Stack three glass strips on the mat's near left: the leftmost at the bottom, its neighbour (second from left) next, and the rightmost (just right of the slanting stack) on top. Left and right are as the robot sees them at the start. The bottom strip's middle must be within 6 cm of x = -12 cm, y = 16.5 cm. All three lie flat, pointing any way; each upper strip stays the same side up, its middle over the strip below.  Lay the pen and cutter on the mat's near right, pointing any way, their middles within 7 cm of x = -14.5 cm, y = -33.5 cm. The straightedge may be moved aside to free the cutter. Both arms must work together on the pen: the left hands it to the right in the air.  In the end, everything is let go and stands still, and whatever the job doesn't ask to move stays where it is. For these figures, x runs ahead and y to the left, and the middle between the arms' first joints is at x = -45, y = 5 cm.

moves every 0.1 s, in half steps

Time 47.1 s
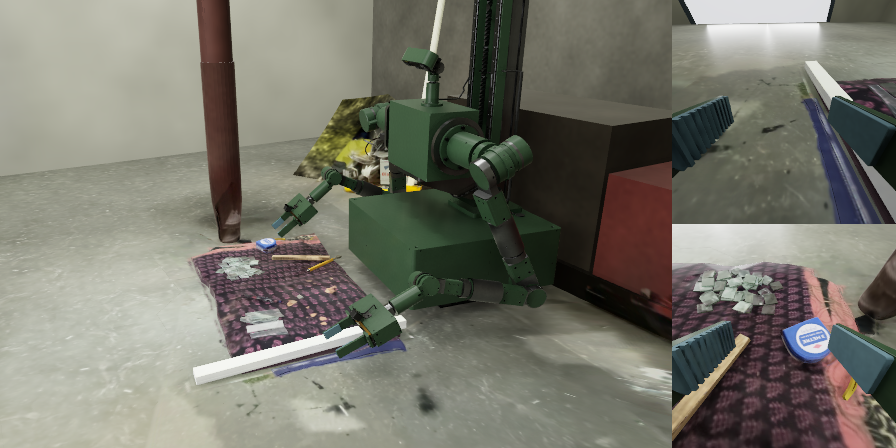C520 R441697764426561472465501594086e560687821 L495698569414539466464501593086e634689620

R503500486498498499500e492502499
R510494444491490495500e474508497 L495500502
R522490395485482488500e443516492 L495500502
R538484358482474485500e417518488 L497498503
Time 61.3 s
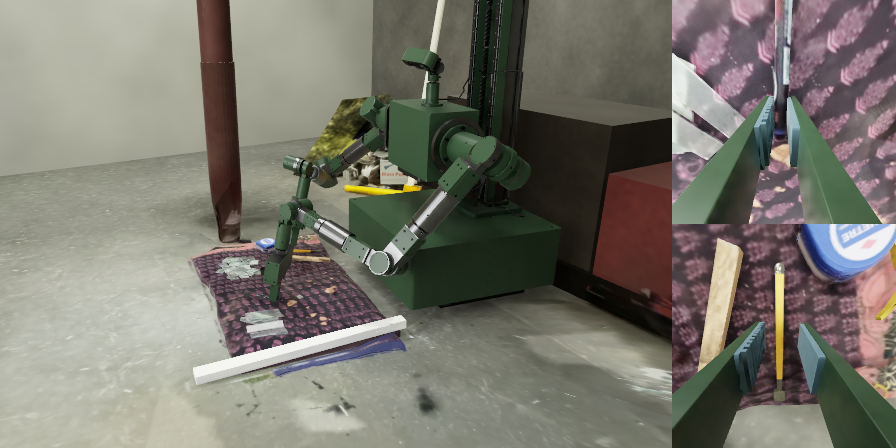C520 R455708761480598497481499598030e488668838 L448712658483598504520500598011e529662612

L499476502
L500478500
L498486499
L498496499
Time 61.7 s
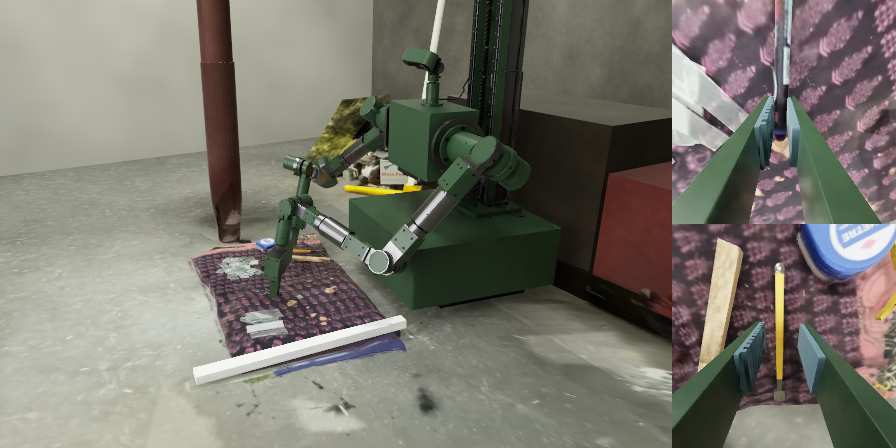C520 R455708761480598497481499598030e488668838 L449710659483598504520500598011e528661613

hold
hold
L501498509499498502490e500500500
L503494527498494510490e504504501
L509490550497490518490e506508500
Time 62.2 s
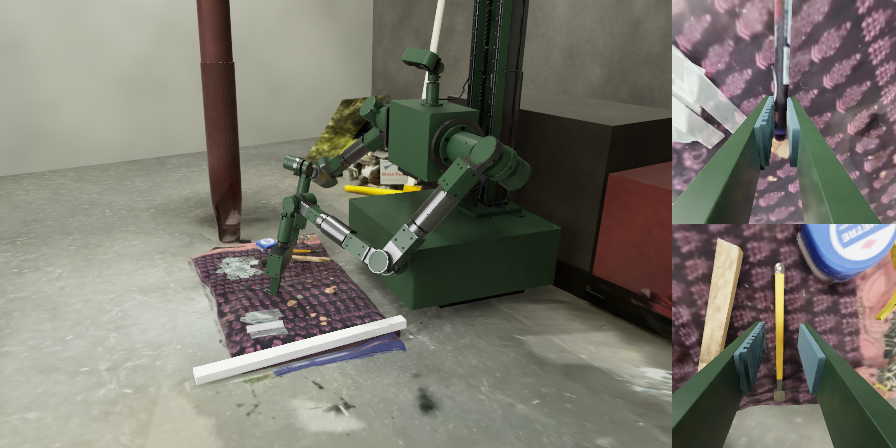C520 R455708761480598497481499598030e488668838 L449708663478597502516501599011e529662613

L517488568501488522490e508510501
L525488576504490523490e510512502
L526490567506492519490e510510502
L521496546505494510490e506506500
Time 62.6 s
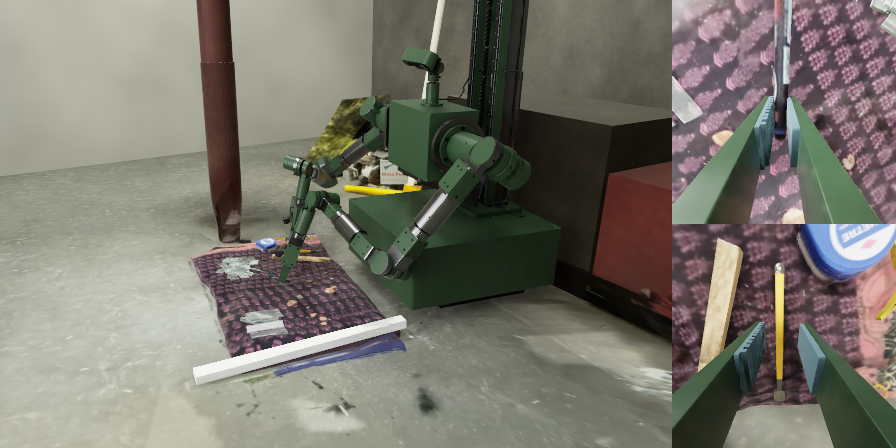C520 R455708761480598497481499598030e488668838 L454705677464593503509500600011e530663614

L508500518e503502499
hold
hold
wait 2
R491498490e494504487
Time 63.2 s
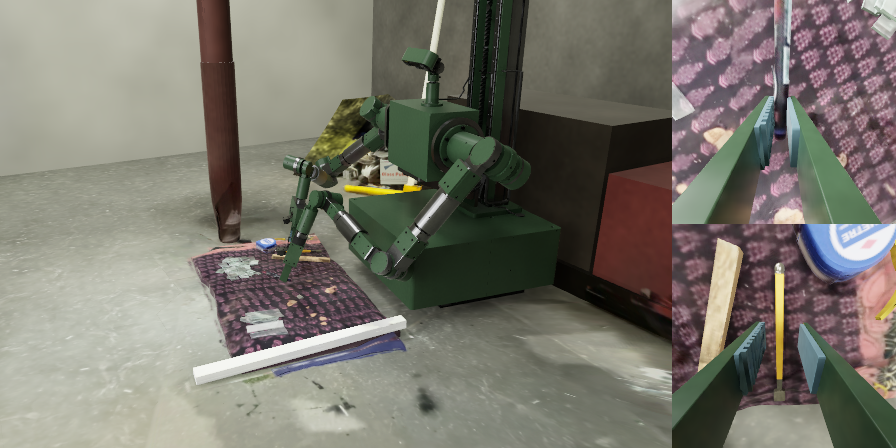C520 R455708761480598497481499598030e488669836 L454705679463593503508500600011e530664614

R470496461496506499500e483512460
R442490421490514498500e470520421
R425482387484518496500e458522384
R420474359483518494500e454516355
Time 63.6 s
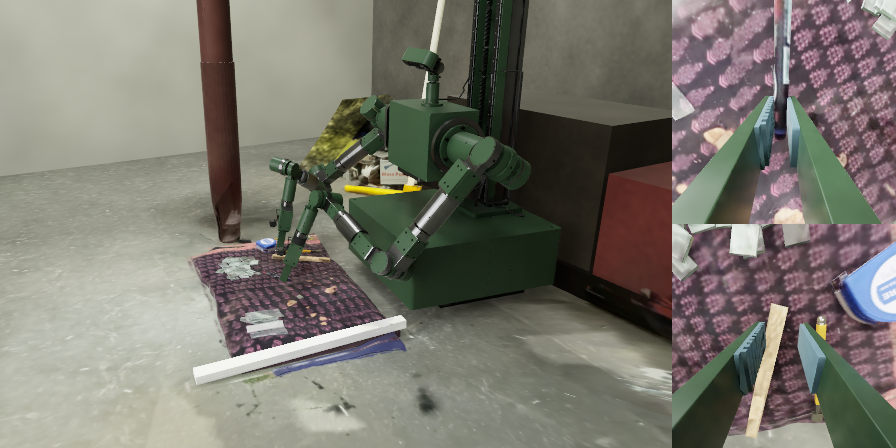C520 R443706743482598492491507599030e481672818 L454705679463593503508500600011e530664614

R428468337485516490500e452506331
R445460322486514486500e458490316
R468456317488510485500e467474313
R491454324493506485500e480462324
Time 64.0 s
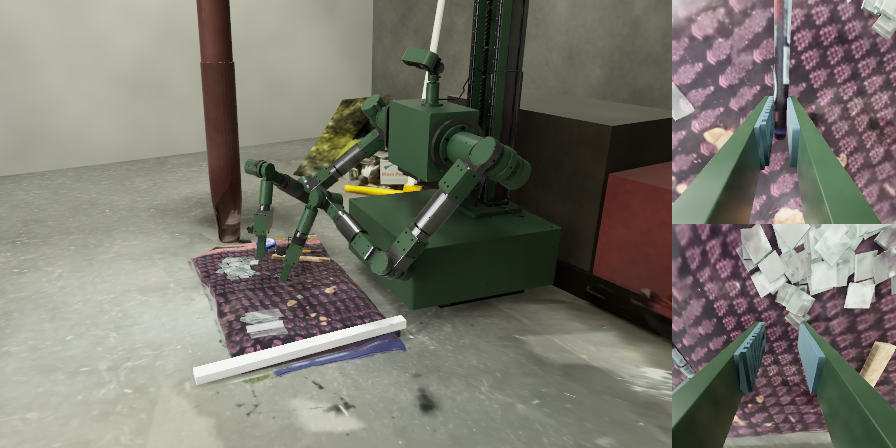C520 R432699708490598485503516599030e474669783 L454705679463593503508500600011e530664614

R512454340495502485500e491454341
R525460364499500487500e502454368
R527470399502498490500e505460400
R520480439e507476441
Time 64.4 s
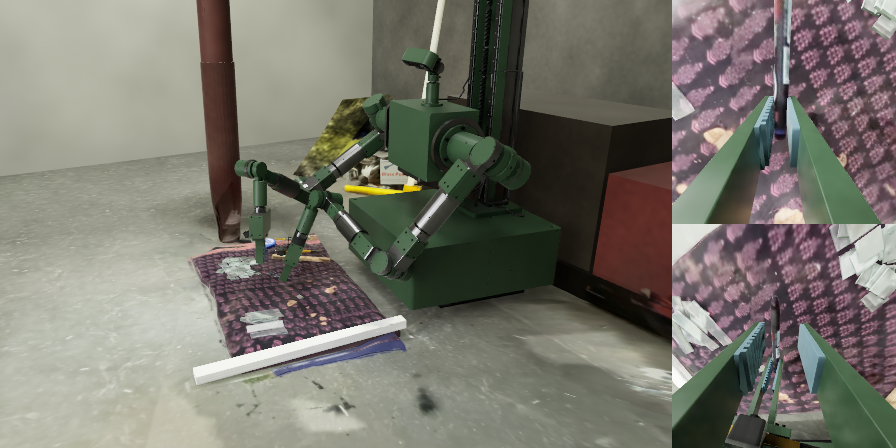C520 R437692682499599484504516599030e473662758 L454705679463593503508500600011e530664614

R512490474e505492476
R501498496
hold
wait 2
L502488501
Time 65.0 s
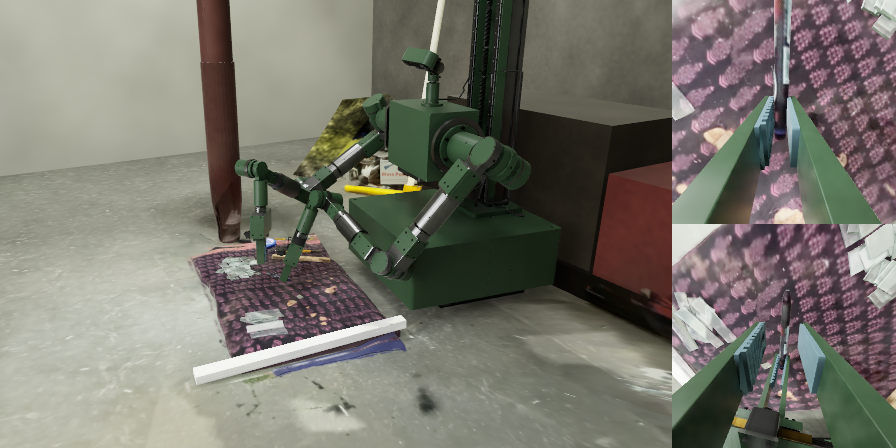C520 R438691681499599484504516599030e474661755 L454705679463593503508500600011e530663614

L503478503
L501476503e500502511
L501476503e500502511
L500474504
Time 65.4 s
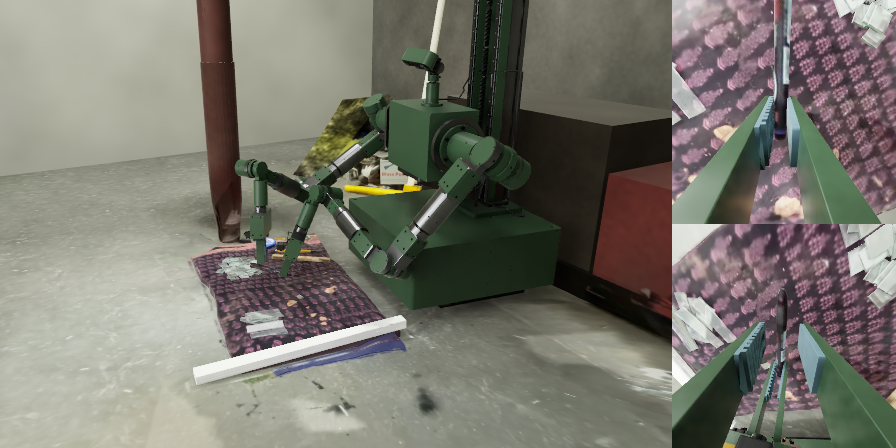C520 R438691681499599484504516599030e474661755 L455701679463593503507499600011e530663615

L500474504
L500474504
L501474503e500500513
L501486503e503504510
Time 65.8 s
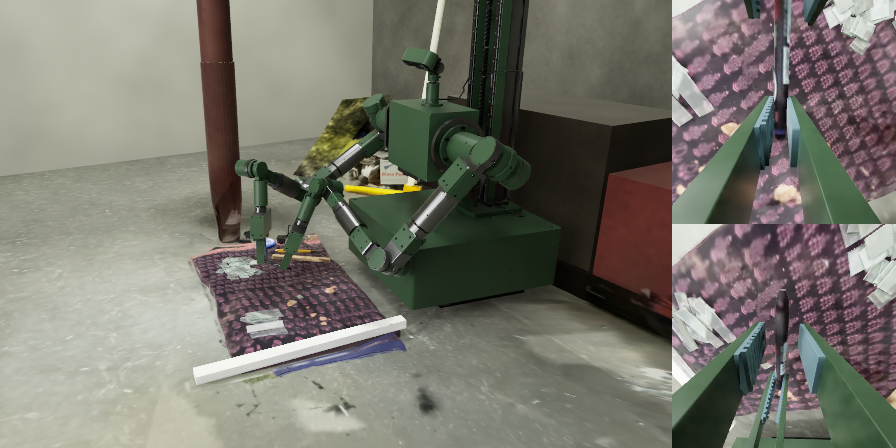C520 R438691681499599484504516599030e474661755 L454695679463593503508499600011e528662617

L499496502
hold
hold
R501500498500500500470
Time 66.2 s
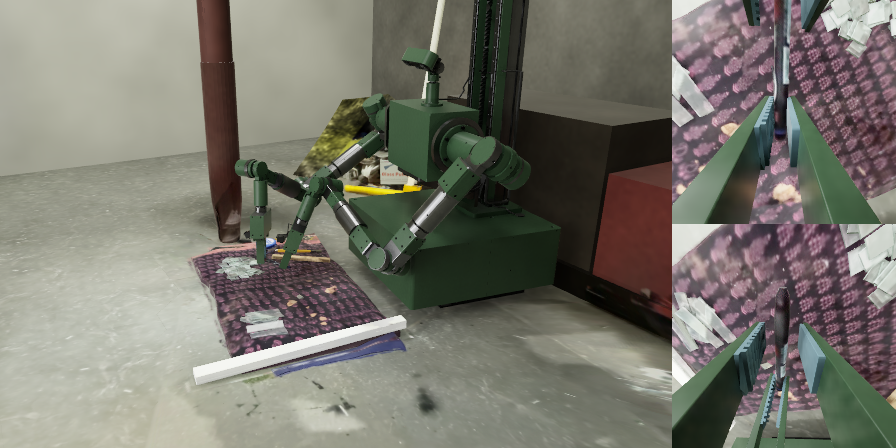C520 R438691681499599484504516599023e474661755 L454695679463593504507499600011e528662618

R501500498500500500470
R500500500500500500485
R500500500500500500492
R500500500500500500492
R500500500500500500492
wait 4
L500498500500500500527
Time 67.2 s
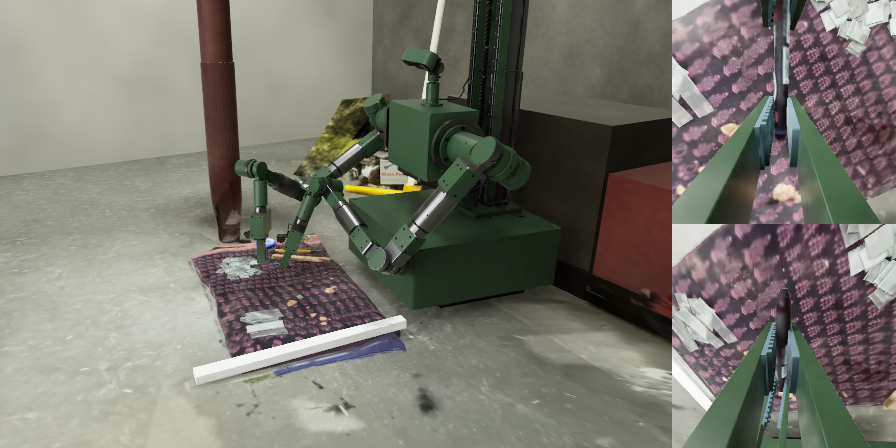C520 R437691681499599484504516599009e474661755 L454695680463593504508499600016e529662618

L500498500500500500527
L500500500502500501516
hold
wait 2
L504492501
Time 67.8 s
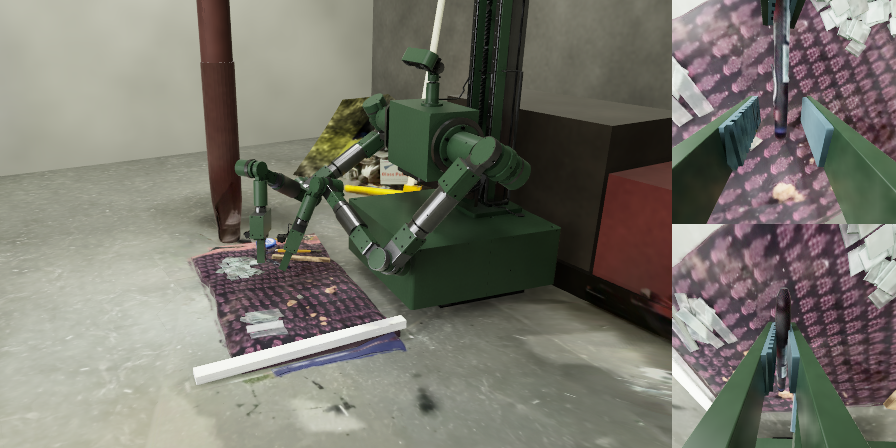C520 R437691681499599484504516599009e474661755 L455694680463593504508499600037e529662618

L506486500
L507484498
L507482498
L506482500
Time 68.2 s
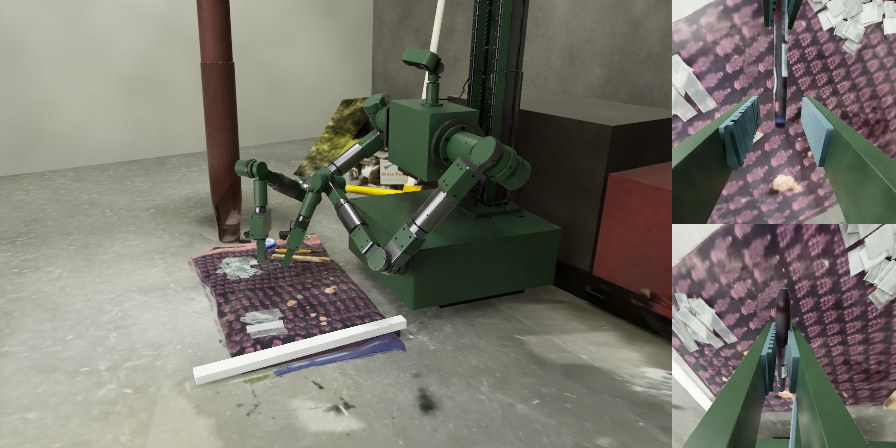C520 R437691681499599484504516599009e474661755 L457692679463593504508499600037e528662618

L506482500
L504490500e505504510
Le505506508
hold
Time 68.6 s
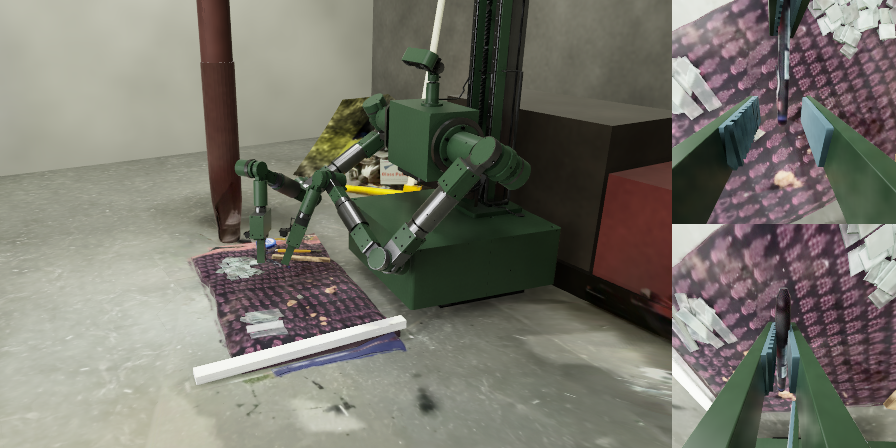C520 R437691681499599484504516599009e473661756 L457690679463593504507499600037e529662619

hold
hold
R497504514e498504512
R491518552501498496492e491516546
R485534603502496494492e486528589
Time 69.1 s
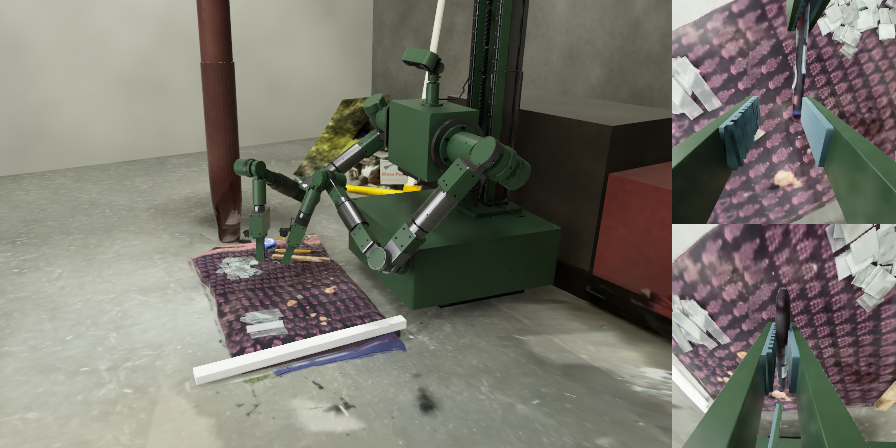C520 R436693688500599484503516599009e472663763 L457690679463593504507499600037e529662619

R485548650505494493492e488536630
R498554685507490492492e493536662
R514552710510488491492e505530683
R535548722512486490492e518518692
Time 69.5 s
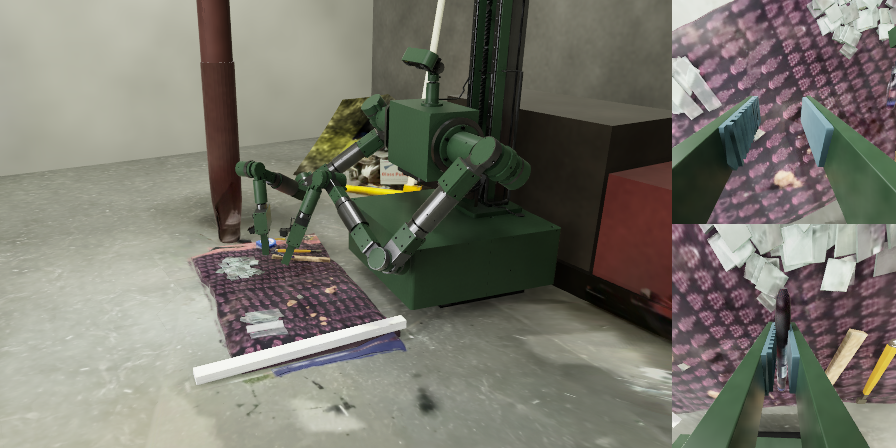C520 R437703727507599489495511599009e472669795 L457690679463593504507499600037e529662619

R553538718515482488492e530502688
R563526703518482487492e537488671
R566514674515484488492e539478647
R558506632512486490492e535476611
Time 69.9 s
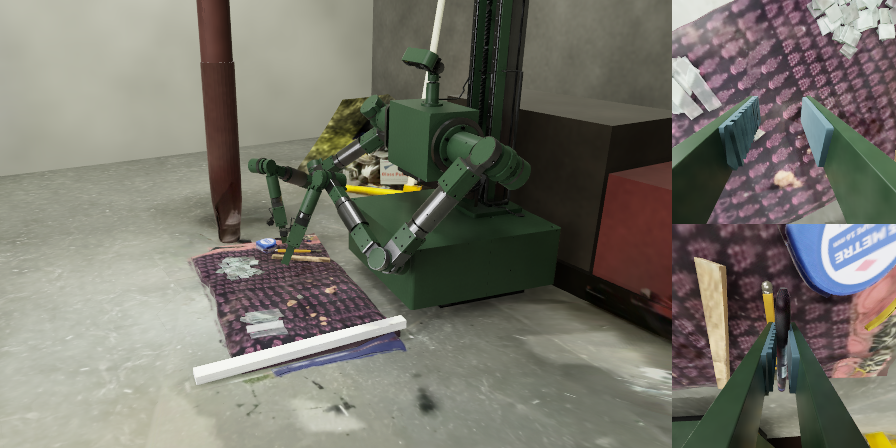C520 R450707766516599502483501599009e479667828 L457690679463593504507499600037e529662619

R537502578507492492492e522484566
R514500531e509492527
R504500506
hold
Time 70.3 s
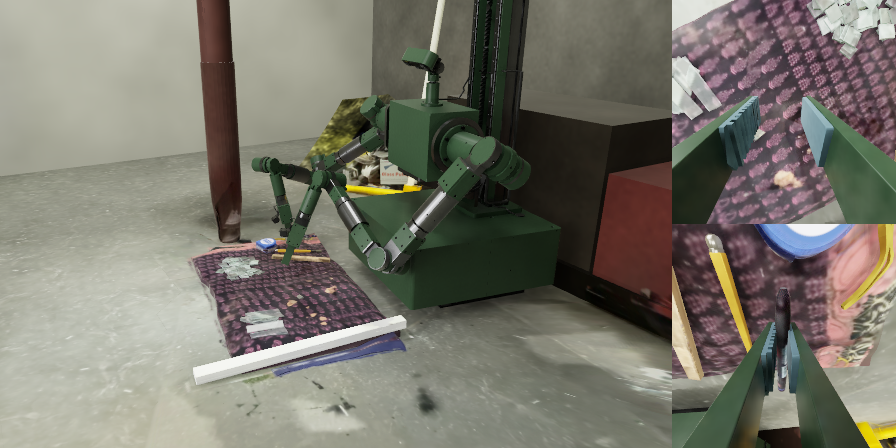C520 R453707773519598504481500598009e481665835 L457690679463593504507499600037e529662619

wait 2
R500510500
R500520500
R502522501
R502522501e497488518
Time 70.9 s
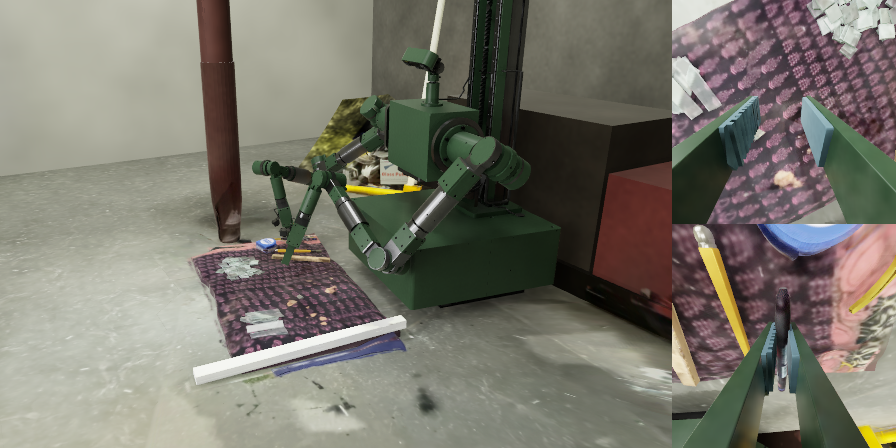C520 R454711772519598504480500598009e482666836 L457690679463593504507499600037e529662619

R502522501e495484519
R501520503
R502516501
R500514500
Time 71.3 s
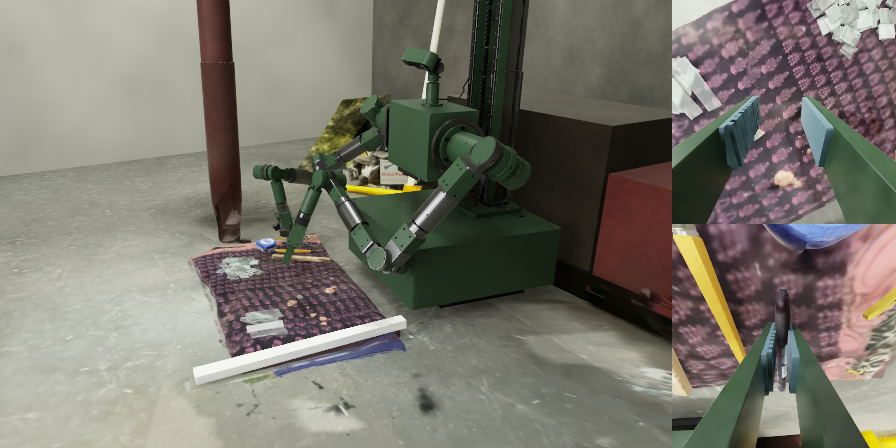C520 R454715772519598504480500598009e482664838 L457690679463593504507499600037e529662619

R500508500500500500524
R500502500500500500524e495492507
R500500500500500500514e495492507
hold
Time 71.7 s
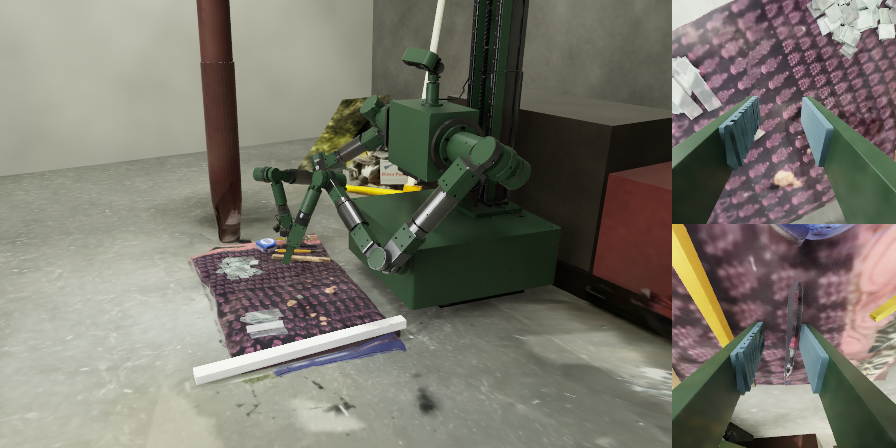C520 R455716773519598504480500598033e482664839 L457690679463593504507499600037e529662619

hold
hold
R500488500
R500478500
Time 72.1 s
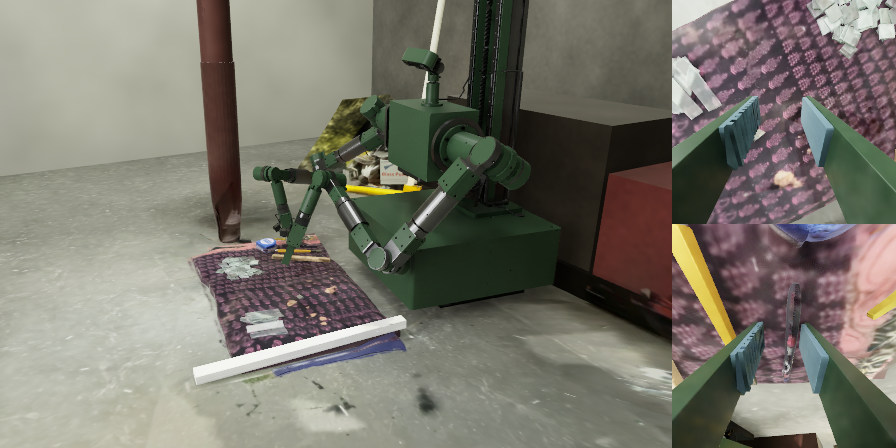C520 R455715772519598504480500598033e481663838 L457690679463593504507499600037e529662619

R500474500
R500472500
R498472499e482478508
R498474499e479474511
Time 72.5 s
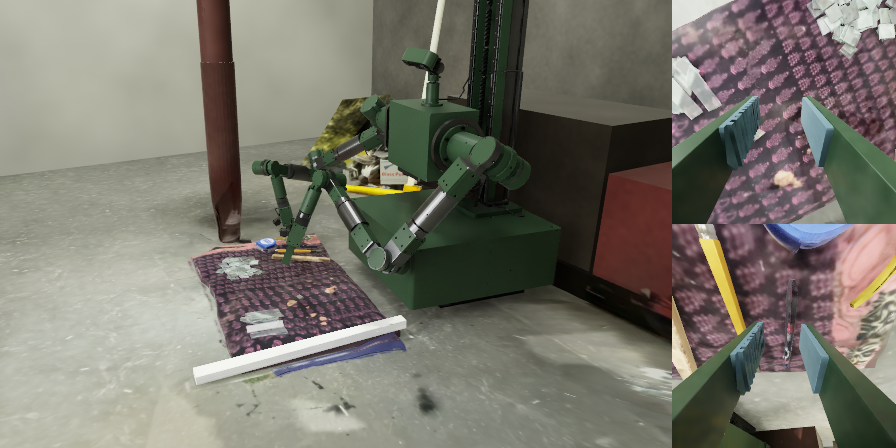C520 R454709772520598504480500598033e479661839 L457690679463593504507499600037e529662619

R497472501
R500472500
R500484500
Re494490504
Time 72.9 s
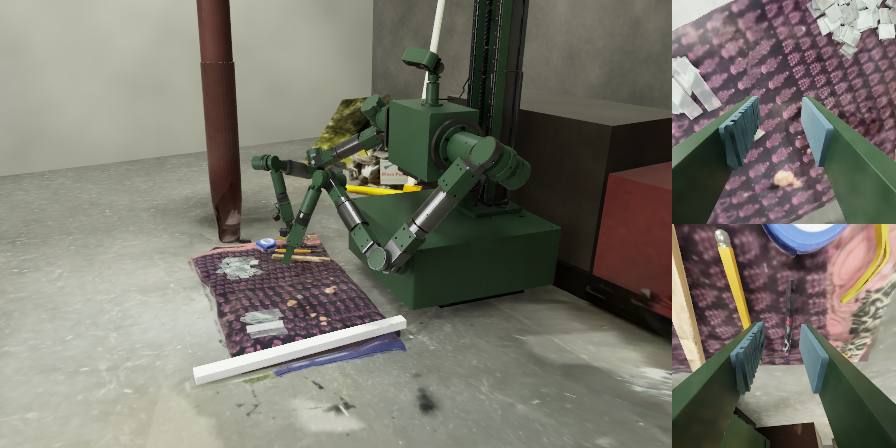C520 R454705772519598504480500598033e477659839 L457690679463593504507499600037e529662619

Re496492505
hold
hold
hold
L489506483498498499500e497498497
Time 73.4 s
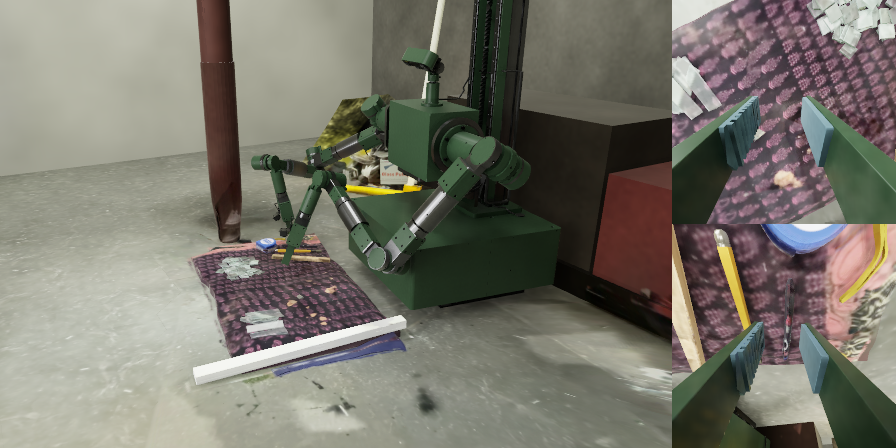C520 R454705773519598504480500598033e476658840 L457690679463593504508499600037e528662618

L461518432494488493500e493492485
L435534371493474485500e487484472
L424546320493466478500e483478460
L435552290495460473500e484472451
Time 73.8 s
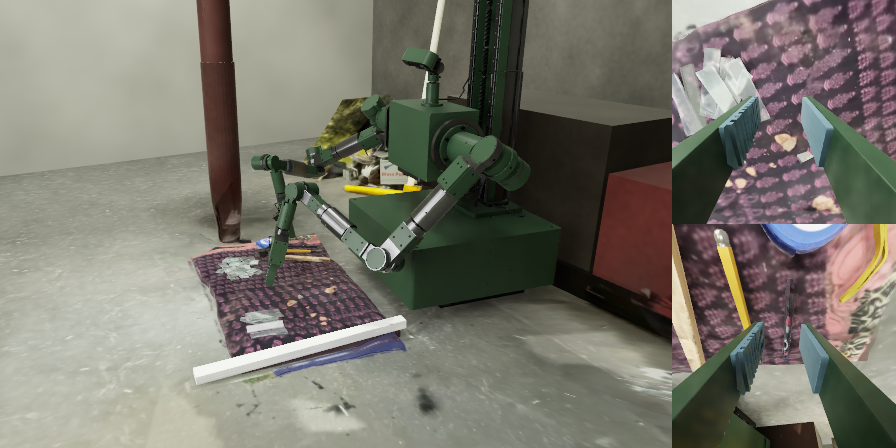C520 R454705773519598504480500598033e476658840 L444698649476597493488504599037e526659612

L457554281500458470500e483470449
L483550299507462470500e486472452
L503544332512468474500e488474457
L512534381511476481500e491478467
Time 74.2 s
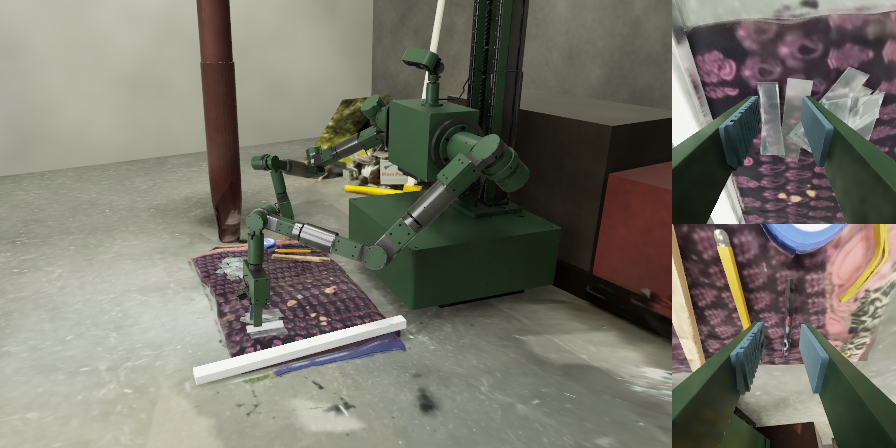C520 R454705773519598504480500598033e476658840 L442709611498600495464504593037e523653603

L511520431509484488500e494486481
L505506474503494497500e498494493
hold
hold
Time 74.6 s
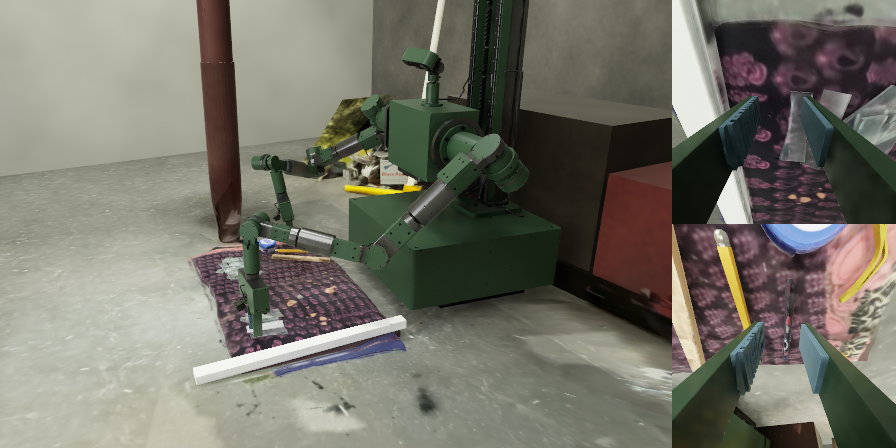C520 R454705773519598504480500598033e476658840 L442710604501600497460503592037e523652601

hold
hold
L501512503
L504522506500502500500
L507526505
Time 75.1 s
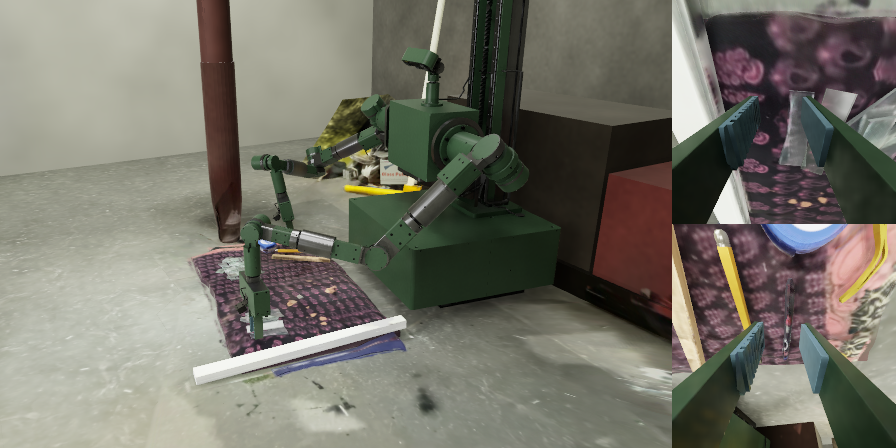C520 R454705773519598504480500598033e476658840 L443713605501600498461503592037e524653601

L505524504500504500500
L503522503
L502518501
L506508496500488500500
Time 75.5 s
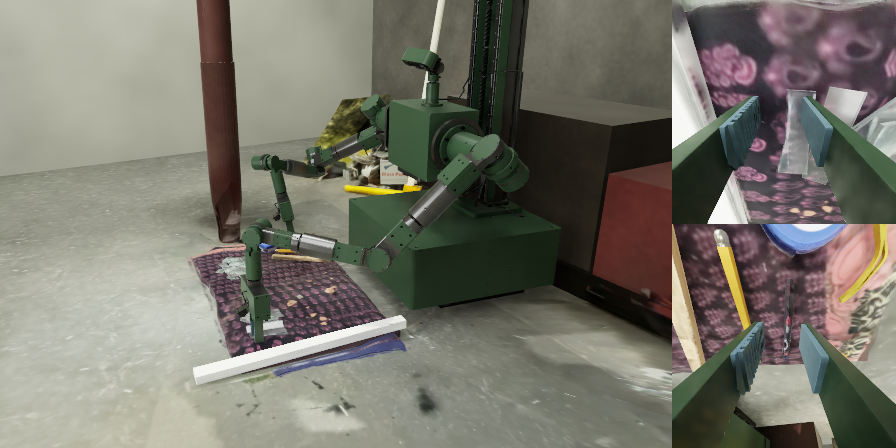C520 R454705773519598504480500598033e476658840 L443715606500600497461503592036e525654602

L511504493499476497500
L513504494499472497500
L514504492498474499500
L514504492498474499500
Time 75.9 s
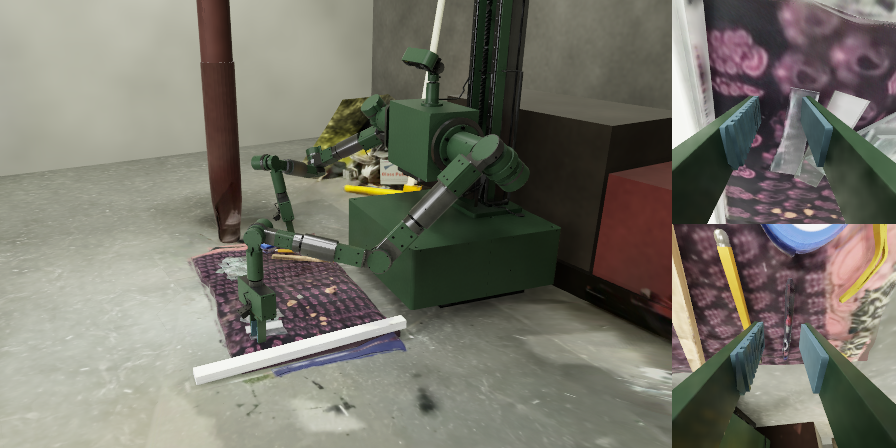C520 R454705773519598504480500598033e476658840 L444715605500600497445503583036e526656603

L514504492499474497500
L508504495499486497500
L505502498
L503494499
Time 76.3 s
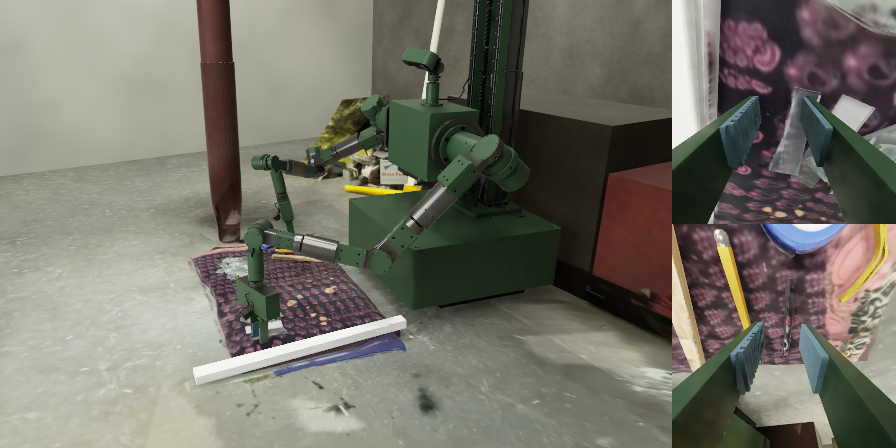C520 R454705773519598504480500598033e476658840 L445716604502600497438504578036e526656603

L502486501502500501500
L494488504504506501500
L489492507505508504500
L491496507503506503500
